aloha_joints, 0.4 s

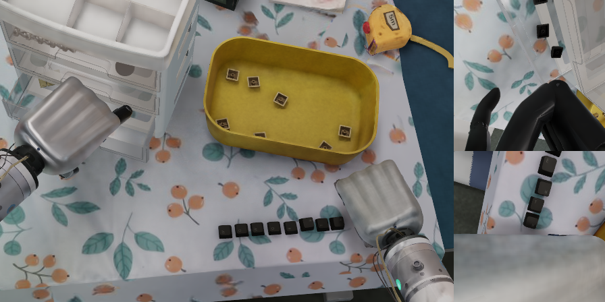R joints 19 -88 -10 -100 -66 79 -58, 281 -287 15, 6 8 -100, 94 33 8, 16, tips -10 99 110, -27 115 136, -27 80 81, -39 88 64, -56 85 55. L joints -44 -93 -4 -96 70 60 56, 369 63 79, 12 -28 -95, 65 -70 29, 78, tips 9 82 133, 24 147 144, 24 80 83, 37 88 66, 53 88 56. Camera 2 9 866, 41 -13 -90, -7 -99 11
[-0.771, -1.629, -0.068, -1.678, 1.225, 1.045, 0.969, 0.75, 0.009, 0.082, 0.133, 0.024, 0.147, 0.144, 0.024, 0.080, 0.083, 0.037, 0.088, 0.066, 0.053, 0.088, 0.056, 0.330, -1.533, -0.170, -1.747, -1.146, 1.378, -1.018, 0.15, -0.010, 0.099, 0.110, -0.027, 0.115, 0.136, -0.027, 0.080, 0.081, -0.039, 0.088, 0.064, -0.056, 0.085, 0.055]

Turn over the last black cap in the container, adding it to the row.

[-0.733, -1.552, -0.066, -1.633, 1.261, 1.014, 0.772, 0.82, 0.009, 0.082, 0.133, 0.024, 0.147, 0.144, 0.024, 0.080, 0.083, 0.037, 0.088, 0.066, 0.053, 0.088, 0.056, 0.314, -1.635, -0.148, -1.771, -1.073, 1.474, -1.261, 0.07, -0.010, 0.098, 0.111, -0.027, 0.116, 0.136, -0.027, 0.080, 0.081, -0.039, 0.088, 0.064, -0.056, 0.085, 0.055]
